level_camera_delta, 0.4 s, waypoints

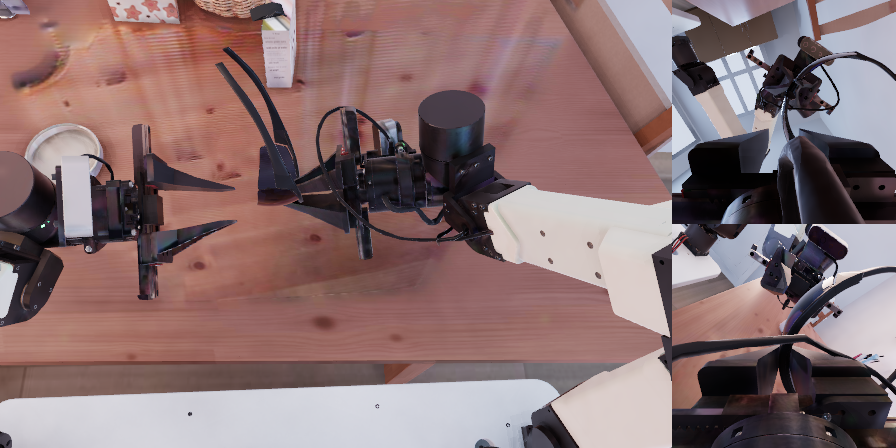R -9 545 261, -98 20 -6, -19 -74 64, 8. L -68 516 234, 99 -7 9, -10 -30 95, 30. Camera 725, 8 92 39, 100 -8 0

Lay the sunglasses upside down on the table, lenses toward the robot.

R500497499501499501492 L541496501499500499499
